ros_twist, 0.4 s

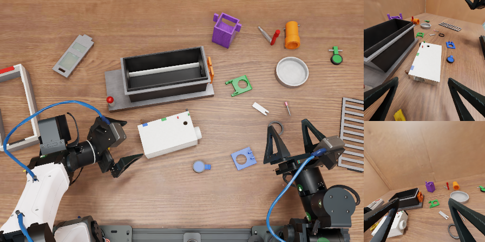R 237 -206 210, 96 27 3, 27 -90 -33, 93. L 239 157 94, 39 -79 -47, -88 -47 6, 93. Camera 28 35 895, 31 -1 -95, 0 -100 1

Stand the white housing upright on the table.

right_twist: {linear: {x: 0.000, y: 0.000, z: 0.000}, angular: {x: 0.00, y: 0.00, z: 0.00}}
right_gripper: {position: 0.093}
left_twist: {linear: {x: 0.001, y: -0.007, z: -0.006}, angular: {x: 0.11, y: 0.08, z: -0.32}}
left_gripper: {position: 0.093}
